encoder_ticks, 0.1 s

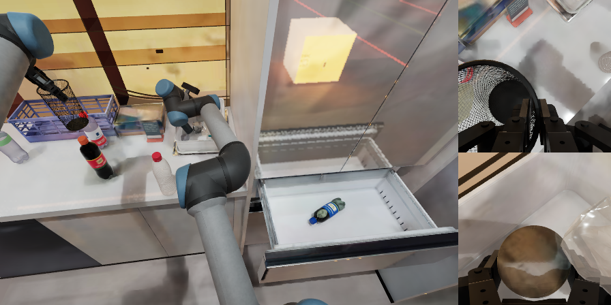R joints -166 -14 19 -117 -122 52, 945 -13 361, 44 -44 -79, -71 -71 1, 51. L joints -176 -80 70 -93 -103 47, 606 369 715, 22 -22 -95, -71 -71 0, 7. Camera -8 -58 1094, 66 -8 -75, -12 -99 0
155,1888,2266,718,660,2643,51,43,1142,2847,990,871,2588,7

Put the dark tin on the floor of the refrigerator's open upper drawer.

171,1834,2304,742,655,2659,11,43,1142,2847,990,871,2588,0
